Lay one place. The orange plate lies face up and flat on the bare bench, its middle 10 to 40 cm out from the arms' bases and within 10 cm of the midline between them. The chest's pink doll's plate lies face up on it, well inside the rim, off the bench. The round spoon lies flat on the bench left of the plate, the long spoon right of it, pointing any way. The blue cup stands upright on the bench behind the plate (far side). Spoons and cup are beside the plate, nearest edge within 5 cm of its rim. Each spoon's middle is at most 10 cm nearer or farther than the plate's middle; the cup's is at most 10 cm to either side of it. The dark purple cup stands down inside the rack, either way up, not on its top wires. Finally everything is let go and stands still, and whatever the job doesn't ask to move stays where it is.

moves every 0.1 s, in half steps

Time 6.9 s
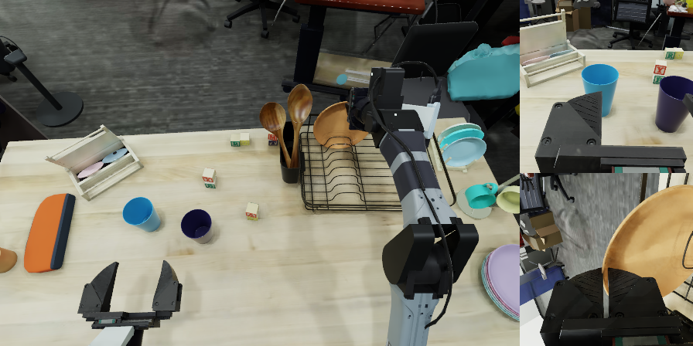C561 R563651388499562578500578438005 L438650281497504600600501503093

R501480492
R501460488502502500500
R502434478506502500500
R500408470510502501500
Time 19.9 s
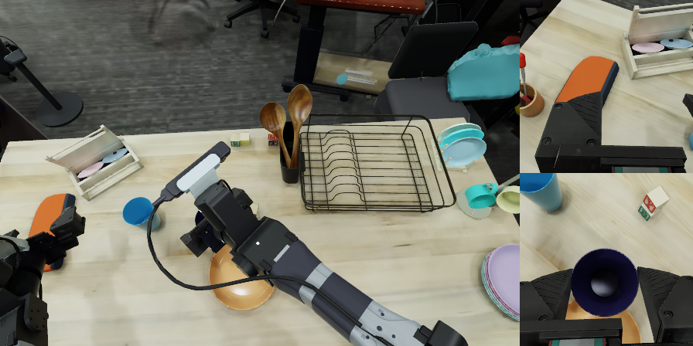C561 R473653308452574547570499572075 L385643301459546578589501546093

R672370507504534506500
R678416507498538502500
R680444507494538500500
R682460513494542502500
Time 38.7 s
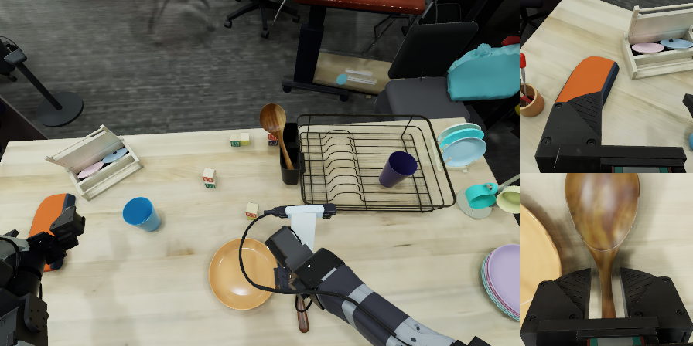C561 R522692279499599515600500507032 L385642301459546579589501546093

hold
hold
R500474502
R500452500
R500416506504498500500
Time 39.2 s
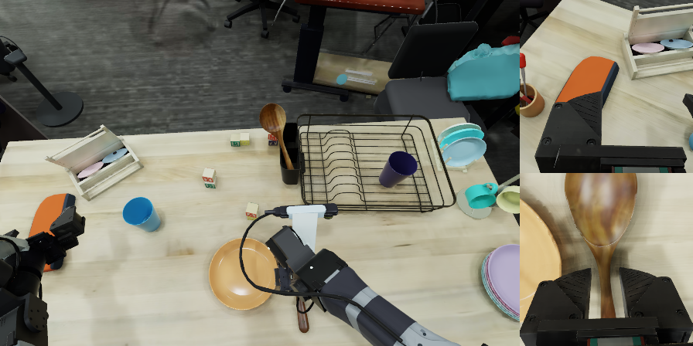C561 R522689279499599516600500507032 L385642301459546579589501546093

R495386514508498501500
R495370546524490500511
R497368566538484499511
R502374586548478496517
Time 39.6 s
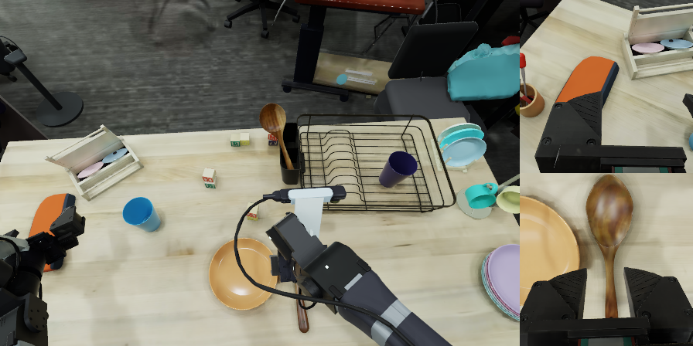C561 R520669286494596529599503511045 L385642301459546579589501546093

R501376600555476494511
R495384622556474496515
R490388640560474498509
R485400655562476501513
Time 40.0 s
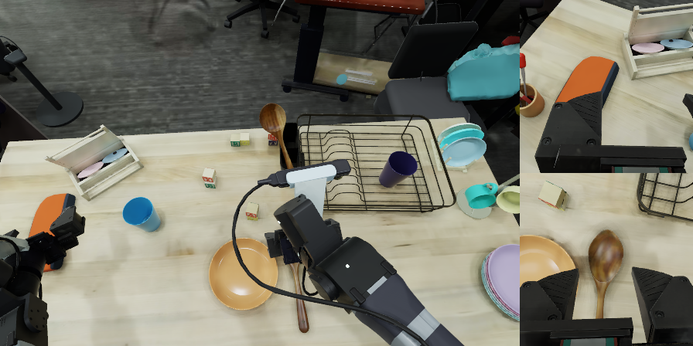C561 R519655300490586550597498523064 L385642301459546579589501546093

R476408663562476503509
R469422670560478502512
R465432676558478504507
R459438675556478506510
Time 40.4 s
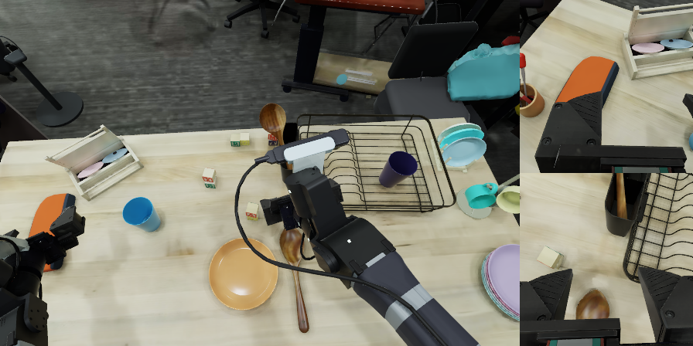C561 R518649321486572568595491530078 L385642301459546579589501546093

R455436673554478508507
R454432663553478510509
R457430653553480512506
R462434632547482511506
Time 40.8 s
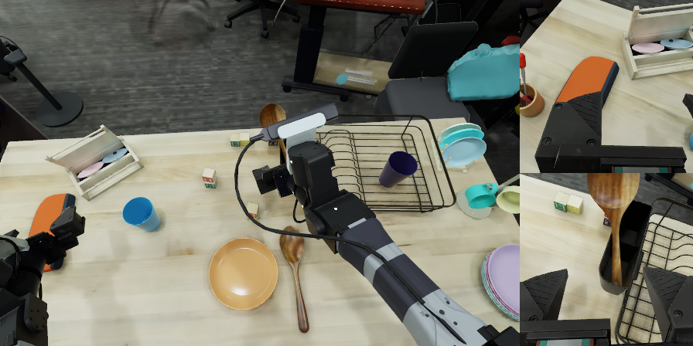C561 R514647342479559578593487534089 L385642301459546579589501546093

R465438616543484509500
R471442592535486509500
R474448576531488508500
R482456555523490508500
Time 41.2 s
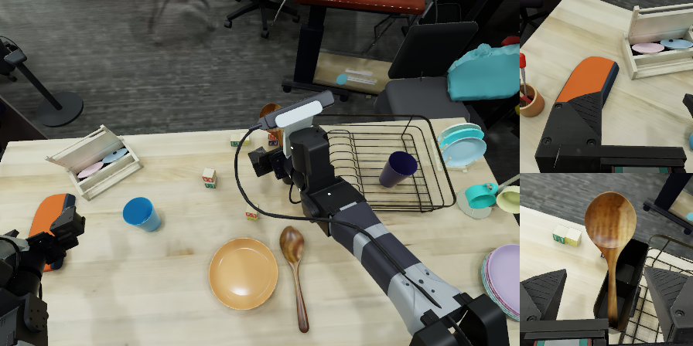C561 R512644352475549583592485536091 L385642301459546579589501546093

R487464541520492505500
R490470533516494505500
R490472529514494505500
R492476529512494505500
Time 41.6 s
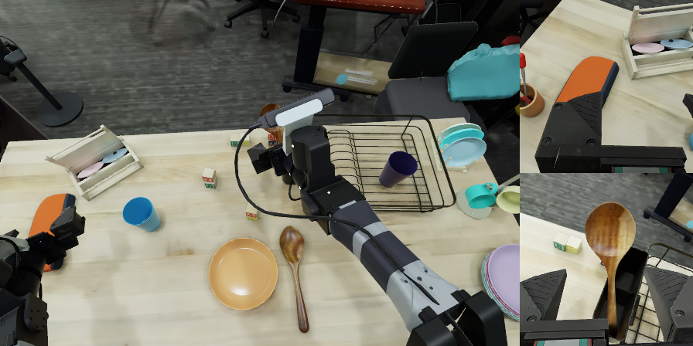C561 R511642354473546584592485537091 L385642301459546579589501546093

R492478527510494505500
R494480524510496503500
R495486514506498502500
R496492506
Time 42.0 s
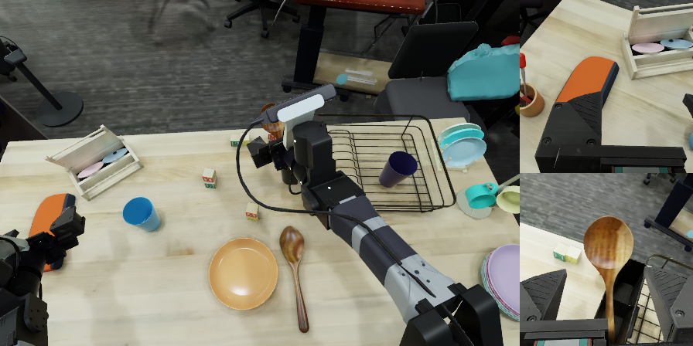C561 R510640357471543586591485538091 L385642301459546579589501546093

R498496502
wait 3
R500504500
hold
R500504500
R502504498
R502504498
hold
R501508516
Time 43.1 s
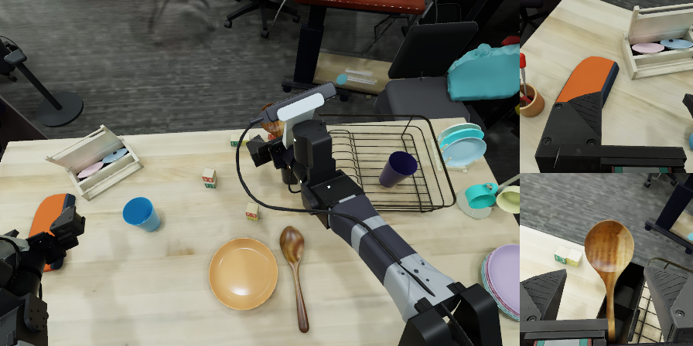C561 R510640358471542586591485539091 L385642301459546579589501546093

R498512534
R496518550
R496524552498502500500
R495526546
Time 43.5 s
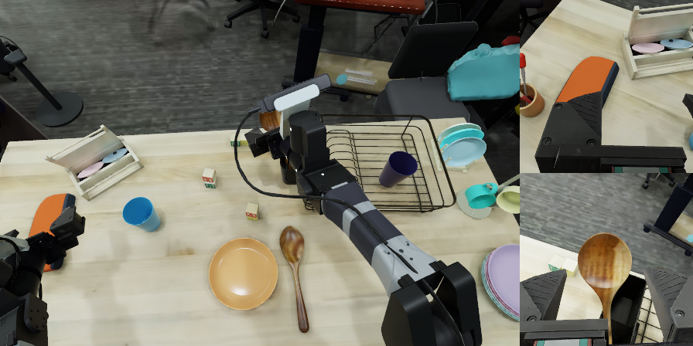C561 R509641365471541586592485537091 L385642301459546579589501546093

R491524541
R490518533
R492516527
R497512516
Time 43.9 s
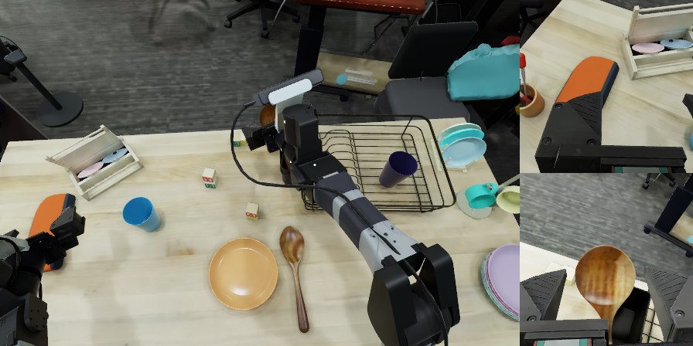C561 R507644371472541586592485537091 L385642301459546579589501546093

R502508506
R502506500
R502504500
R502504500498498500495
R502504500498498500495
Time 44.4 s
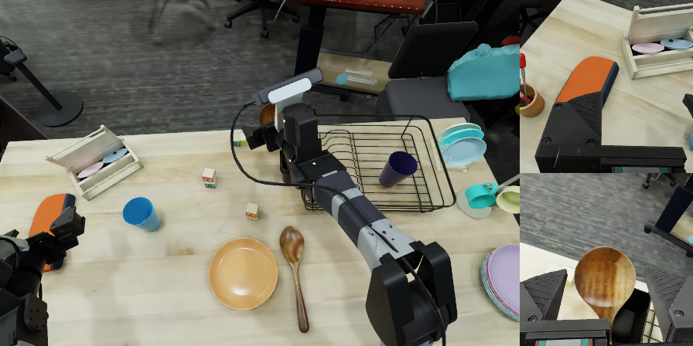C561 R507645372472542586592485537088 L385642301459546579589501546093

R502504500500500500490
R500504500500500500490
R498504500500500500490
R500504500500500500490
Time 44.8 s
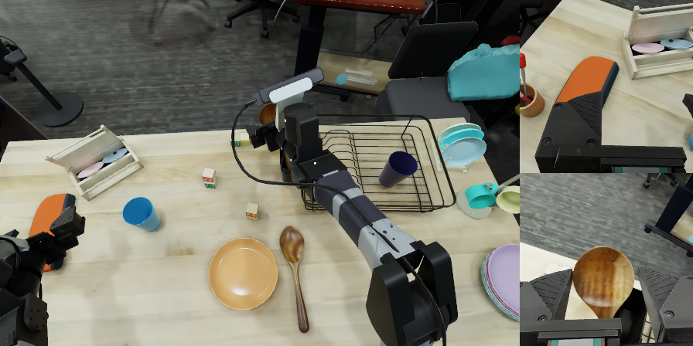C561 R507645372471542586592485537074 L385642301459546579589501546093

R498504500500500500490
R498504500500500500490
R500504500500500500490
R500504500500500500495
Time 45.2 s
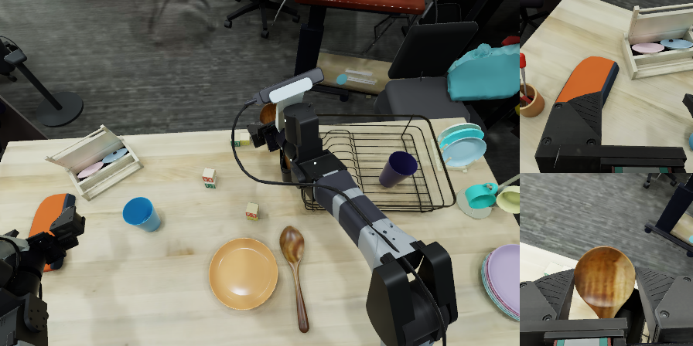C561 R507645372471542586592485538069 L385642301459546579589501546093

R500504500500500500495
R500504500500500500495
R500504500500500500505
hold
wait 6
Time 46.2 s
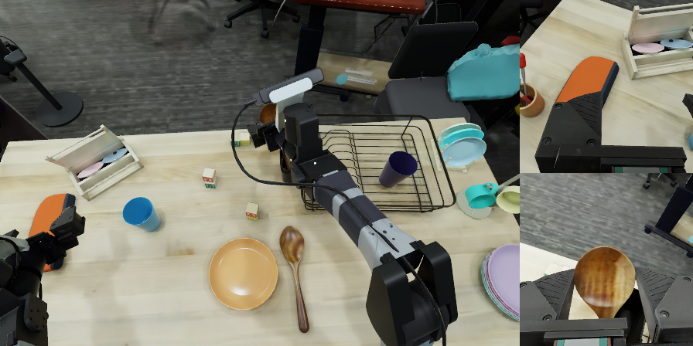C561 R507645372471542586592485538069 L385642301459546579589501546093

hold
hold
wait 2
R500478498
R500452498
